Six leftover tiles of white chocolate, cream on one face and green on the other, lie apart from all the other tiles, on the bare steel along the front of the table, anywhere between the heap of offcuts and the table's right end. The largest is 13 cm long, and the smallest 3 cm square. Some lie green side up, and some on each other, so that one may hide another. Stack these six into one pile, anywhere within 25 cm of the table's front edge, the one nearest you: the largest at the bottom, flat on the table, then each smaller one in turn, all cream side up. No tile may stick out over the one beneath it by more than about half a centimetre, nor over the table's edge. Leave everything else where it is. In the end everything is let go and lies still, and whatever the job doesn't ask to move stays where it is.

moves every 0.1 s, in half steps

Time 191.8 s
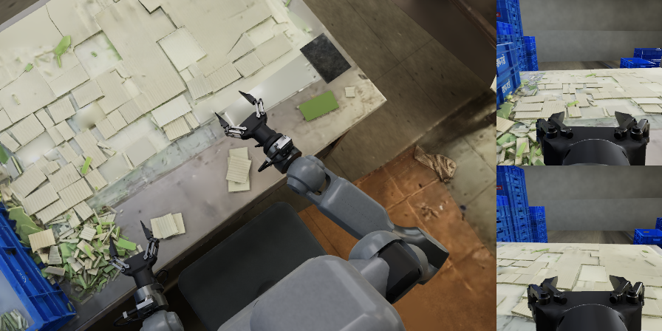C579 R487817358432524569571500570090e611808251 L420819272456525586589497546089e493799129

R511514517492492494500 L513488481494508492500
R524526535481486487500 L528476464488514482500
R546530565477480478494 L538454443482522476492
R552536579471474475494e552432641 L549444431479528471492e434436430
R566538599470472470492e553400671 L551434421477530469488e380390405
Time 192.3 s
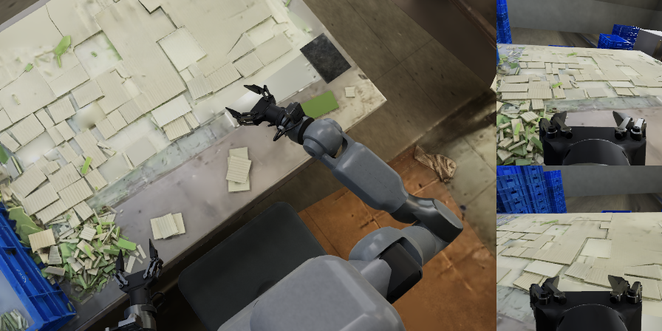C579 R493827365426546549559509580086e617802266 L429814261477544587593483533083e485791119

R571544602469468466495 L559434417473534468492
R584536592476466468494 L554448421469532471489
R593528578484464472500e519360630 L554456427469530471493e357266455
R616520552495462475500e527364589 L538490461465520482493e359314508
R633512532503458479500 L525520492462512492500
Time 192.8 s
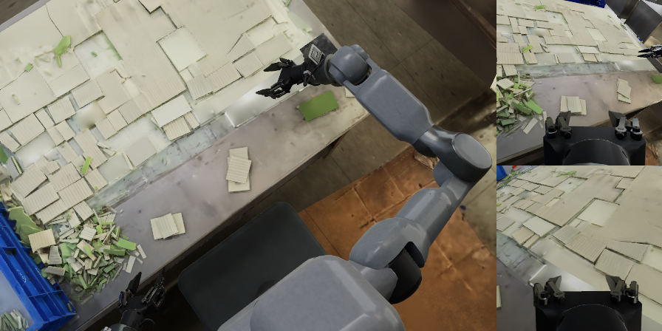C579 R515837379430571508526515595079e625770301 L443803245515569571591463517068e441741109

R643508509507454484500 L518552532460504502500
R644504495511454488500 L506576560459494513500
R649504491512454490500 L508590579457494517500e301496730
R646506488511452488500 L508598582453492518500e333496775
R636504489510456490500 L502592581457492517500
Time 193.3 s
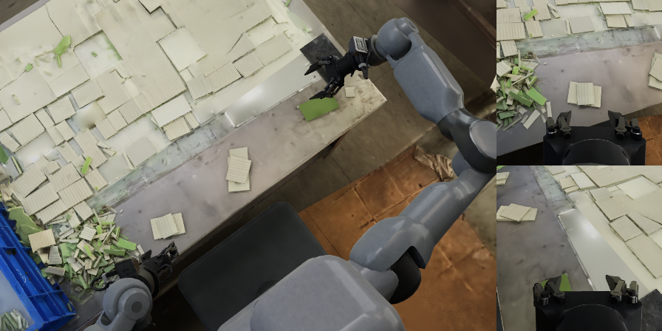C579 R550839375439577483479505598079e629756304 L445823262501592540592484534067e399735157

R623500489509458492500 L498586577462492516500
R600502492508466494500 L494570562469492516500
R577500496506474495500 L495556551476494512500e506492651
R538498499503488497500e499482508 L495532525487496506500e507486577
R515498503 L489508509
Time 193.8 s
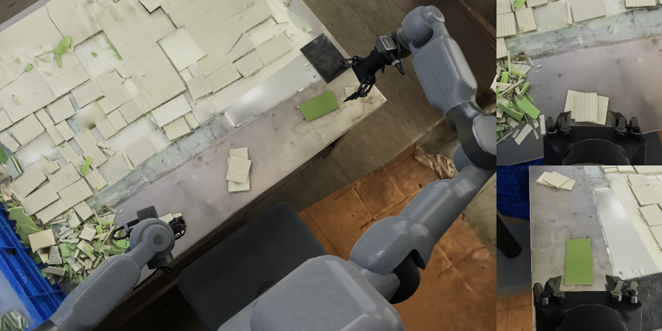C579 R569839373448581473457502590079e628753306 L445837274490598520592501540067e394734197

R503498503 L494500499
hold
hold
hold
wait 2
R488508492 L498520501
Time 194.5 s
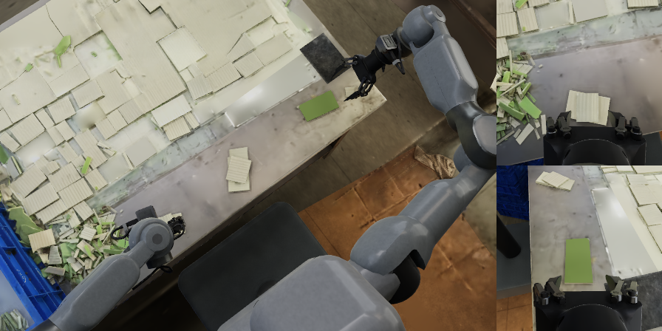C579 R569839373447581474457501590079e629753305 L444837274490598519591501540067e394734198

R473516483 L495538504
R460526471 L494552505
R455532467 L492554506500502500500
R454536463 L497540503500502500495e504494520
R451536463e501494502 L497524500500500500495e502484519
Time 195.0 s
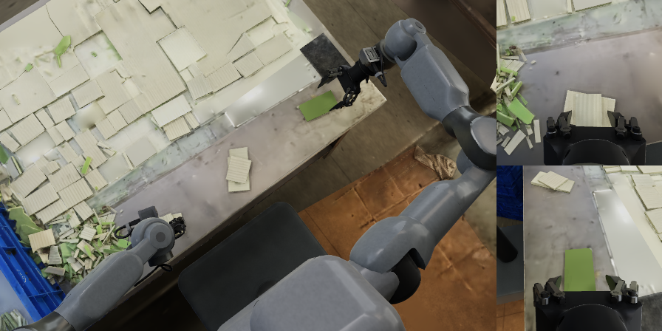C579 R558846367447581474458501591079e629753304 L444848275491598519592501540064e395737201

R462534469e498498504 L495508504
R475528479 L497502503
R485520491500498500495 L501500504
R492518494500498500495
R497510497 Le501488507
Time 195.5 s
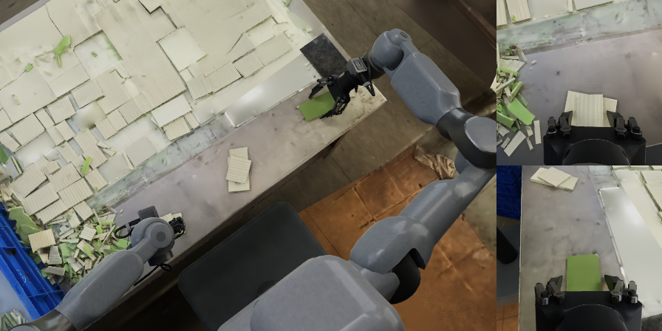C579 R553852363448581473456501590075e629754305 L443849275491598519592501540062e395736202

Le501488504
hold
hold
hold
R500500500500500500472 L500500500500500500473
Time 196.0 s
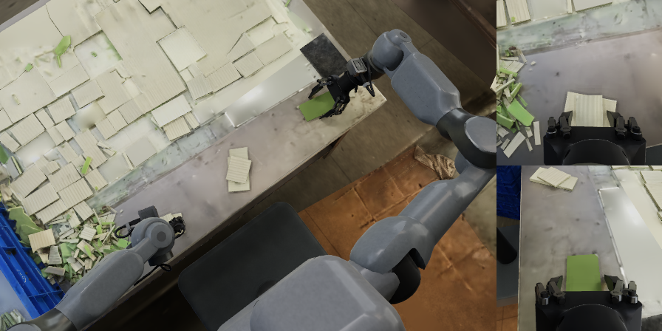C579 R553852363448581474456501590075e629754305 L443849275491598519592501540062e395735203

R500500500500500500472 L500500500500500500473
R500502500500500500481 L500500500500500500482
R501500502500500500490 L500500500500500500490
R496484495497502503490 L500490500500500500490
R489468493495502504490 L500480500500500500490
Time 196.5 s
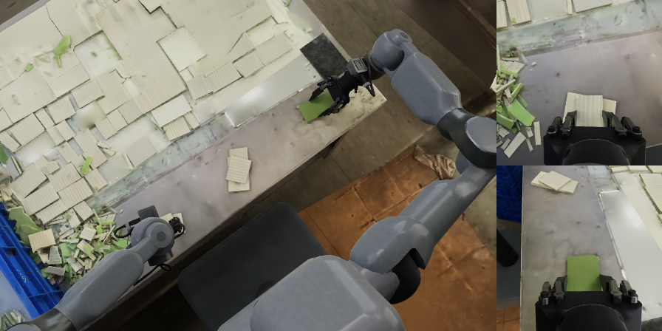C579 R552850362447580472457503590057e629754305 L443848276491598519592501540045e395734203

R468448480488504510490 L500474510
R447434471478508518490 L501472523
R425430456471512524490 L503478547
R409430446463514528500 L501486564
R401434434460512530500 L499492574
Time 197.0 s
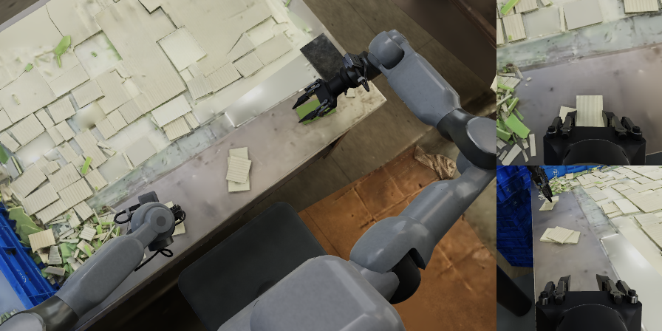C579 R535833351429559460464519592047e629754304 L444843285491598519592501539045e397732209

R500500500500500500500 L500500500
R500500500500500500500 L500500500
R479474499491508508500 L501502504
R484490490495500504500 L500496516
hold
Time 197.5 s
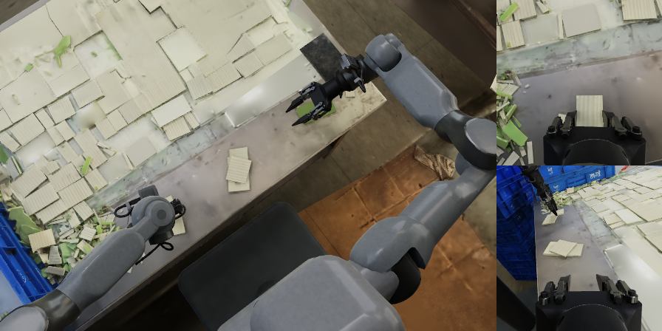C579 R532832349427555459465521591047e629755304 L444843287490598520592501540045e398732211

R497496503
R498496504
R498496501
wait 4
R524508514508498491505 L500500510
R547514526517496480505 L499498521
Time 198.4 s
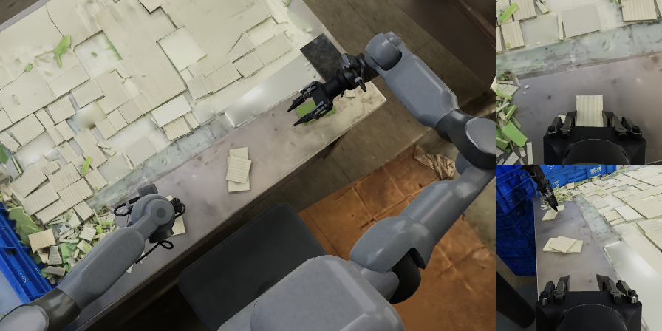C579 R535833351431560460465519592049e629753304 L444843289490598519592501540045e398732212

R573518541529494469514 L501498533500502500490
R591524547534492459511 L501498538
R597522552535490458517 L499498537
R595522552534490459512 L500498531
R577518540529492466513 L500500516
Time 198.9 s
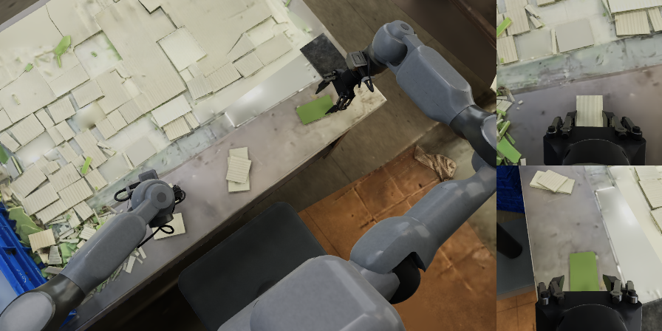C579 R558840364460589479462505592071e633743303 L444842297490598519592501539045e400732218

R560514528522494474508 L501500504
R533508514511496485505
R511502501
hold
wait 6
R484510493 L498514507
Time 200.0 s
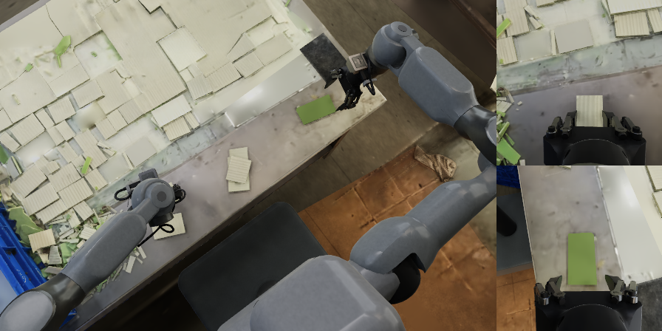C579 R564841366469594485460501592077e634740302 L444842297491598519592501539045e400732219

R470520486 L493526514
R451530478 L489532515
R441536473 L487532513
R446536475 L492524506e508498516
R458534480 L494516502e507490515
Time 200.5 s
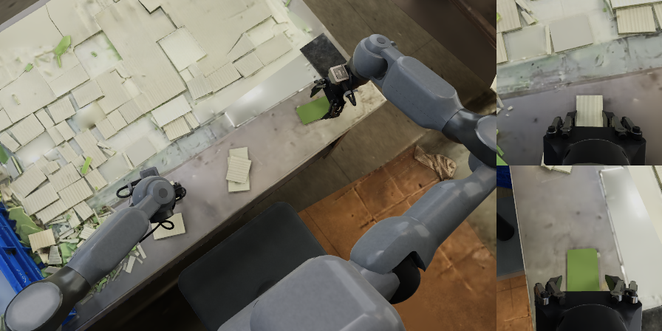C579 R553848362469594485460501592077e632746304 L444849299492598519592500539045e402735222

R477526491 L493504504
R489520493 L494500505
R497510500 L495498504
R500506500 L497498503
L497498503
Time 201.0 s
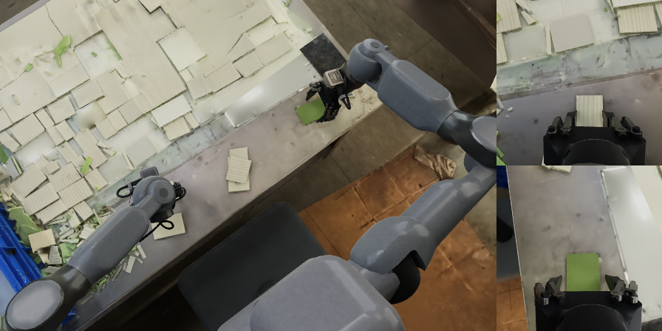C579 R551851361469594485460501592077e631749304 L443850300491598519592501539045e402734223

L497498503
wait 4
R500502500500500500488 L498500501500500500517
R500502500500500500488 L498500501500500500517
R500502500500500500473 L498500501500500500513
R500502500500500500479
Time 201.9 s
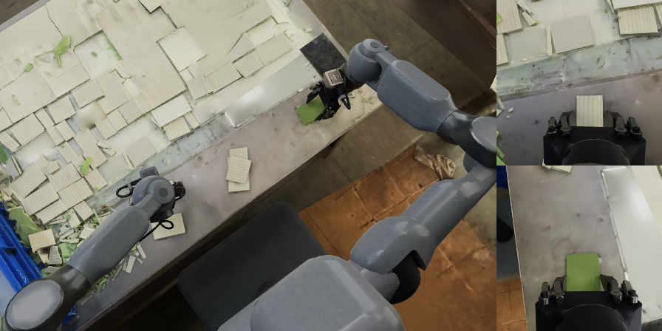C579 R551852361469594485460501592059e631749304 L443850300491598519592501539061e402734223

R501502502500500500487
R501502502500500500490
R501502502500500500490
R502502499499500498490
hold
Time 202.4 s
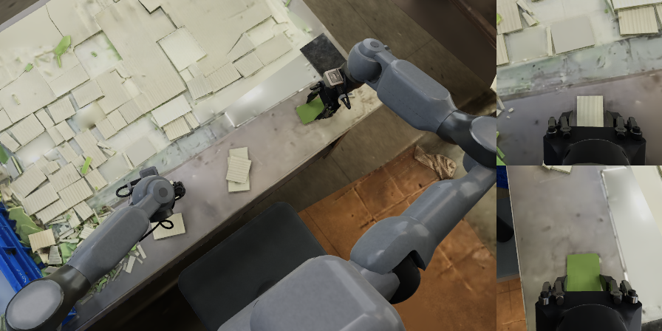C579 R551851361469594485460501592057e631749304 L443850300491598519592501539061e402734222

hold
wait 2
R499486498 L502486499
R497470497498500501490 L503474497503500497500
R479446487491504508490 L509456495511500488500
R465432480485508510490 L515448490517500483500
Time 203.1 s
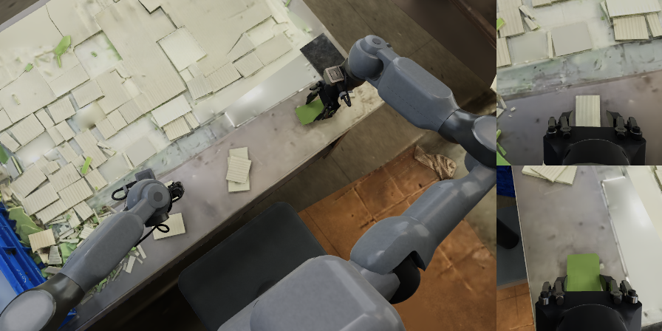C579 R549845358466592480462506592057e631748304 L443843299496597525592494539061e400732215

R438424466477512516490 L518440488526500478500
R419420453468516521490 L528438484534502472500
R409420443464516525490 L526438478539500468505
R402422441460518528490 L529436479540500467505
R402422438459518526490 L531440477537500467505e498508375
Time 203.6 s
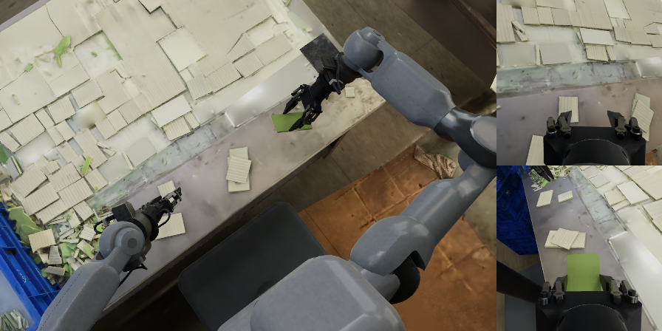C579 R530828345447576462473527592057e629750305 L448828297518583552587462531065e393732187

R404424434459518526490 L531440477537502467500e506508388
R404424431458518527490 L526442476537502469500
R407428432459518526490 L525444477536498468500
R407428432459518526490e499504498 L528444477537500467500
R407426429456516526490e500504500 L525444477537500467500
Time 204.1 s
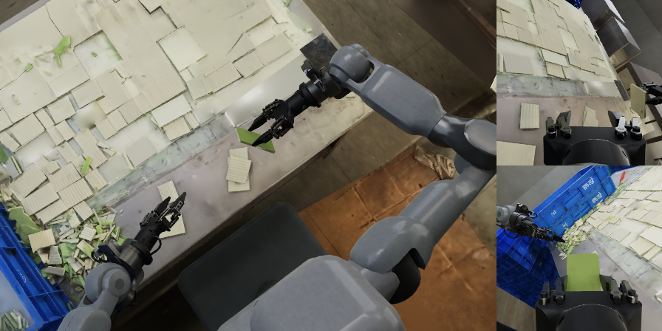C579 R502806327422538451479559578057e629755305 L456809292541545579568427506067e397736161

R413430429458516524490 L522446477536500468506
R409426427459516526490 L522446477536500468506
R409428425458516524490 L519448479536498468506e500500500
R408424426456516526490 L519450479536498468500e492498522
R413426426459516526490 L517452480533500470500
